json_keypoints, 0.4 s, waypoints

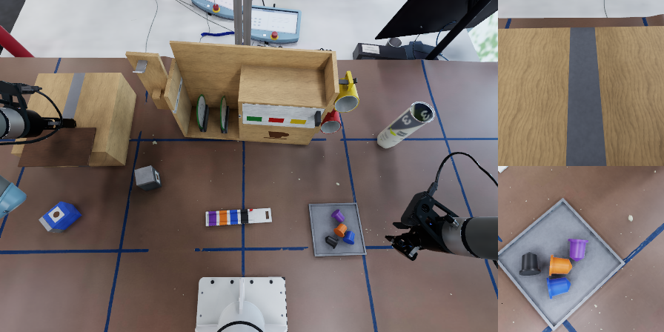R 237 -422 153, 11 13 -98, 75 -66 0, 43. L 592 570 145, 50 1 -87, 1 -100 0, 70. Camera 196 -10 811, 34 -2 -94, -2 -100 2
{"right": {"points": [223.3, -438.4, 271.2, 213.2, -401.6, 153.2, 260.7, -443.2, 153.0]}, "left": {"points": [531.8, 568.7, 248.7, 592.2, 524.7, 144.5, 591.1, 615.1, 144.9]}}

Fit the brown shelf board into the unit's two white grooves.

{"right": {"points": [223.4, -438.4, 271.2, 213.3, -401.8, 153.1, 260.8, -443.3, 153.0]}, "left": {"points": [434.7, 530.7, 293.5, 500.2, 546.8, 191.2, 504.0, 591.6, 212.9]}}
